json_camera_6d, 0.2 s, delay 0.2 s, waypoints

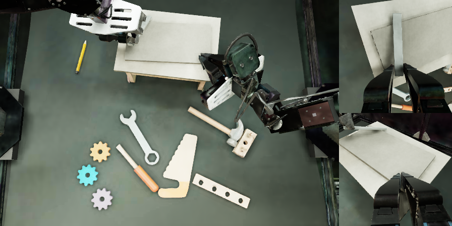R 76 -124 593, -59 -64 49, 78 -62 12, 0. L -84 -162 576, 37 8 93, 90 20 -38, 14. Camera 711, 1 -20 -98
{"right": {"position": [0.076, -0.124, 0.593], "rotation": [-0.225, -0.451, -0.864, 0.777, -0.618, 0.120], "gripper": 0.000}, "left": {"position": [-0.084, -0.162, 0.576], "rotation": [0.217, -0.976, -0.002, 0.904, 0.202, -0.378], "gripper": 0.014}}

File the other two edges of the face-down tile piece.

{"right": {"position": [0.076, -0.121, 0.597], "rotation": [-0.245, -0.451, -0.858, 0.770, -0.628, 0.110], "gripper": 0.000}, "left": {"position": [-0.019, -0.156, 0.580], "rotation": [0.227, -0.974, -0.015, 0.905, 0.216, -0.367], "gripper": 0.000}}
